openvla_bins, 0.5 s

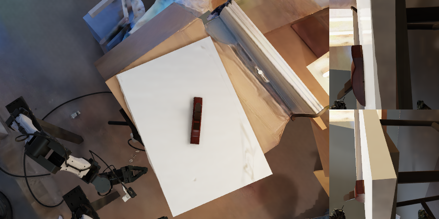R -2 440 1331, 77 -58 28, -14 27 95, 47. L -85 248 1363, 96 -20 22, -18 20 96, 47. Camera 1406, 0 -18 -98

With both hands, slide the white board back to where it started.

140 118 132 127 127 128 115 143 125 131 128 129 128 113
